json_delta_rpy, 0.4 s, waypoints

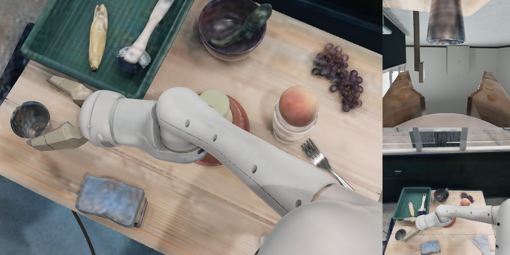R 412 262 165, -21 94 -28, -98 -22 0, 110. Camera 208 -121 1101, 29 13 -95, 41 -91 0

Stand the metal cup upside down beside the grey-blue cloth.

{"arm": {"position": {"x": -7.3, "y": 30.2, "z": -89.6}, "rotation": {"roll": 0.0, "pitch": -0.2, "yaw": 0.1}}}
